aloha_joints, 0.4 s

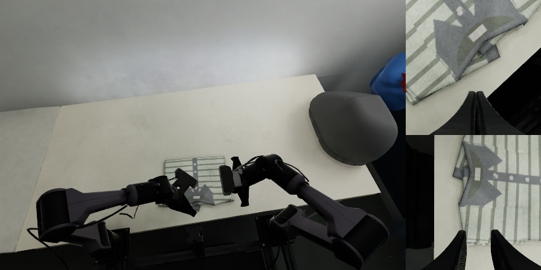R joints 23 61 -34 28 54 -78, 132 -133 175, 7 45 -89, 99 6 11, 22. L joints -72 87 -49 3 46 -29, 103 37 112, 7 -18 -98, -66 -74 8, 0. Camera -121 -36 968, 51 -3 -86, -8 -100 -2
[-1.258, 1.522, -0.855, 0.046, 0.796, -0.513, 0.00, 0.397, 1.056, -0.596, 0.486, 0.942, -1.358, 0.22]

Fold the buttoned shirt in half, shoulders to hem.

[-1.347, 1.878, -1.027, 0.019, 0.791, -1.217, 0.00, 0.401, 1.043, -0.596, 0.484, 0.940, -1.351, 0.22]
